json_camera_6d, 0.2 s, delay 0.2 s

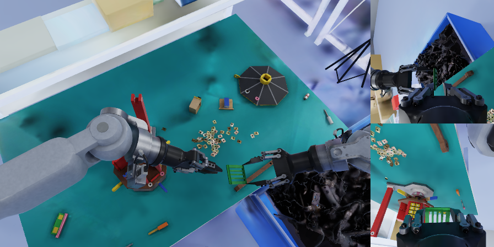R 173 140 725, -81 30 50, 15 94 -31, 51. L 82 123 679, 81 33 48, -58 36 74, 19. Camera 906, 0 -45 -89
{"right": {"position": [0.173, 0.140, 0.725], "rotation": [0.562, 0.177, 0.808, 0.151, 0.938, -0.311], "gripper": 0.051}, "left": {"position": [0.082, 0.123, 0.679], "rotation": [-0.072, 0.875, -0.479, -0.576, 0.356, 0.736], "gripper": 0.019}}

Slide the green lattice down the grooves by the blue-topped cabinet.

{"right": {"position": [0.174, 0.140, 0.725], "rotation": [0.563, 0.179, 0.807, 0.151, 0.938, -0.313], "gripper": 0.011}, "left": {"position": [0.107, 0.131, 0.684], "rotation": [-0.081, 0.875, -0.478, -0.618, 0.332, 0.713], "gripper": 0.018}}
